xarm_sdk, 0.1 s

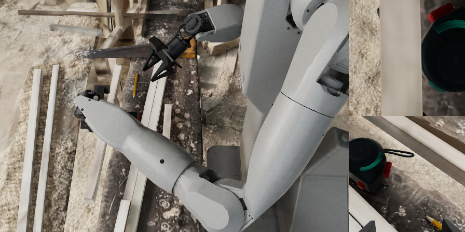R 406 -122 124, 70 43 -57, 58 -81 10, 47. L 531 56 68, -4 -42 -91, -100 2 3, 24. Camera 291 809 1024, 2 -64 -77, -100 -4 0
right.set_servo_cartesian([405.6, -122.2, 123.7, 170.0, -54.4, 44.0])
right.set_gripper_position(445)
left.set_servo_cartesian([531.0, 56.1, 67.8, 177.9, -24.7, -90.5])
left.set_gripper_position(223)

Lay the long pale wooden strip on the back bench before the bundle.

right.set_servo_cartesian([399.0, -95.3, 121.7, 168.4, -49.8, 54.2])
right.set_gripper_position(460)
left.set_servo_cartesian([567.9, 33.1, 73.2, 179.0, -24.9, -89.2])
left.set_gripper_position(0)
